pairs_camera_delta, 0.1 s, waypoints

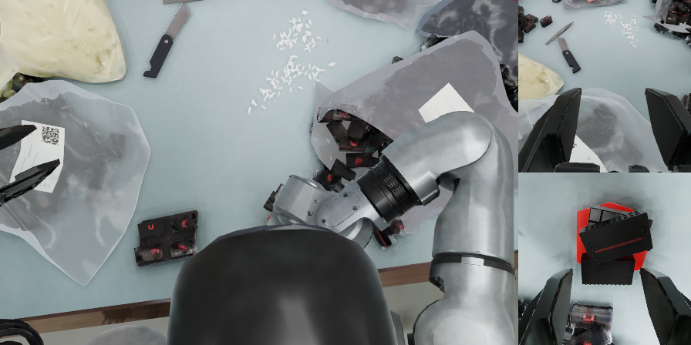R 52 62 677, 2 17 98, -84 -53 11, 49. L -266 -29 550, 74 -47 48, 60 79 -15, 48. Camera 698, 0 -16 -99

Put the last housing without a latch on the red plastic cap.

R: position x=+0 y=-2 z=-7 rotation rx=-0.4 ry=+0.0 rz=-0.6 grip=+2 | L: position x=+0 y=+0 z=+0 rotation rx=+0.0 ry=+0.1 rz=+0.0 grip=+2
